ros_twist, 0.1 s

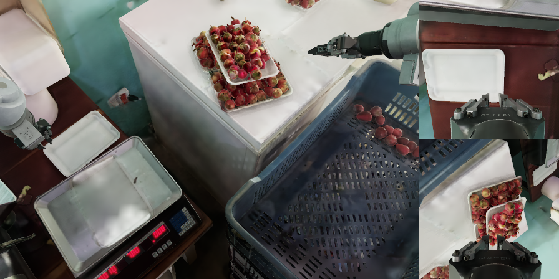R 737 -142 371, 36 64 -68, -38 77 52, 13. L 527 555 111, 15 12 -98, -80 59 -6, 18. Camera 153 26 979, 46 7 -88, 14 -99 0

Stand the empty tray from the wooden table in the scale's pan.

right_twist: {linear: {x: 0.000, y: 0.000, z: 0.000}, angular: {x: 0.00, y: 0.00, z: 0.00}}
right_gripper: {position: 0.014}
left_twist: {linear: {x: -0.026, y: -0.003, z: -0.064}, angular: {x: 0.00, y: 0.00, z: 0.00}}
left_gripper: {position: 0.018}
